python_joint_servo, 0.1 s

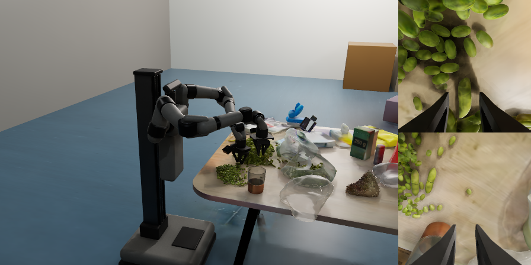R joints -72 40 -50 -96 -12 13 -97, 546 -105 134, 0 0 -100, 86 50 0, 20. L joints -75 40 -76 -119 -9 32 -77, 420 20 17, -1 0 -100, -79 62 1, 32. Torso joints 400. Base. Camera 745 -1729 830, -29 89 -34, 95 30 0
right.servo_j([-1.259, 0.698, -0.880, -1.684, -0.205, 0.230, -1.696])
right.gripper.move(0.020)
left.servo_j([-1.301, 0.704, -1.323, -2.079, -0.161, 0.554, -1.347])
left.gripper.move(0.032)
torso.move(0.400)
base.move(0.000, 0.000, 0.000)

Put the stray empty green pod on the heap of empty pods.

left.servo_j([-1.299, 0.704, -1.326, -2.079, -0.164, 0.554, -1.343])
